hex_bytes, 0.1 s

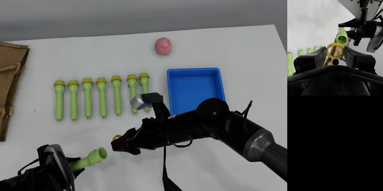R -47 514 95, -83 56 -9, -49 -79 -38, 39. L -168 580 47, 49 78 38, -43 -16 89, 22. Camera 747, 0 92 39, 100 0 0

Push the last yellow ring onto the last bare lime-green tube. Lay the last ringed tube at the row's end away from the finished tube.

8168178267E77F37EDFFF800800800800800800FFF
